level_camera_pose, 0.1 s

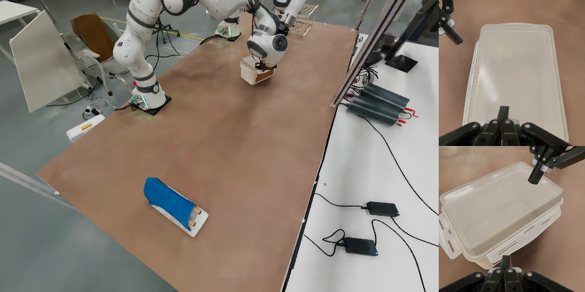R 255 642 1051, 3 75 66, 100 -1 -3, 1. L 312 626 1207, -44 85 -29, -57 -1 82, 0. Camera 773, -2 81 59, 100 3 0
R564661513503575566600499497001 L578657552456585471443499582000

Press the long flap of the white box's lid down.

R569661516499578563600500502000 L578659552457585471443499582000
